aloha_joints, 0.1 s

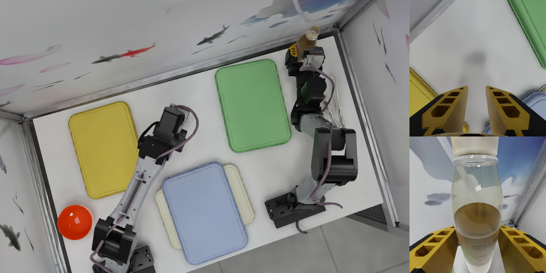R joints -21 112 43 60 0 0, 465 -489 129, 92 -36 -16, -36 -93 0, 56. L joints -42 121 98 -50 0 0, 357 -7 91, 23 -20 -95, -66 -75 0, 27. Camera 230 -65 1212, 7 -3 -100, -34 -94 0
[-0.729, 2.105, 1.714, -0.875, 0.006, 0.001, 0.29, -0.370, 1.958, 0.743, 1.051, 0.004, -0.007, 0.59]

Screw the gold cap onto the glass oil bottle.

[-0.729, 2.061, 1.729, -0.876, 0.011, -0.001, 0.00, -0.369, 1.920, 0.780, 1.073, 0.003, -0.010, 0.15]
